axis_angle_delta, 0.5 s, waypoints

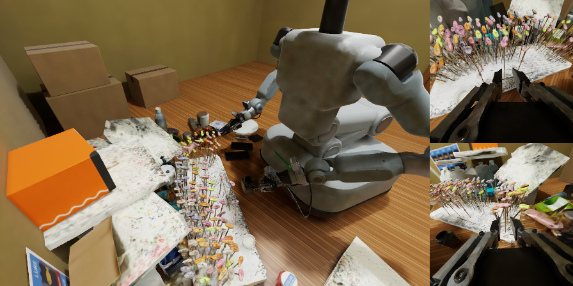R 210 -357 214, 90 24 -38, 23 -97 -7, 22. L 288 72 204, 78 -41 -47, -47 -88 0, 22. Camera 642 532 890, -30 -73 -61, -92 38 0

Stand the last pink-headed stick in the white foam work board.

right position: 5.3 1.2 -3.2; rotation: -0.44 0.66 -0.61 0.2; gripper: 2.2
left gripper: 2.2
